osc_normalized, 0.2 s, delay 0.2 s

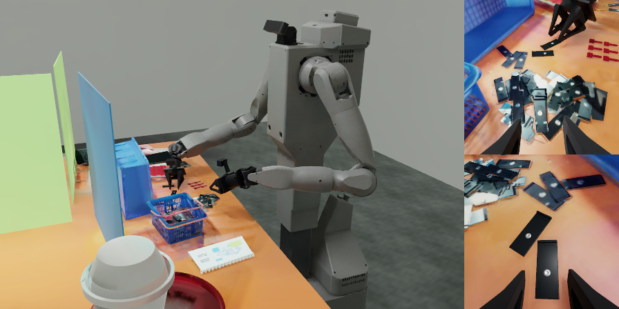R 580 -173 23, 24 78 -58, 92 -37 -11, 37. L 455 82 117, 51 -74 -44, -83 -56 -3, 37. Camera 954 1706 883, -32 -88 -34, -94 34 0

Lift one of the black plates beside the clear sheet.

[-0.003, 0.001, -0.033, 0.000, 0.003, 0.003, 0.18, 0.000, 0.000, 0.000, 0.000, 0.000, 0.000, 0.16]
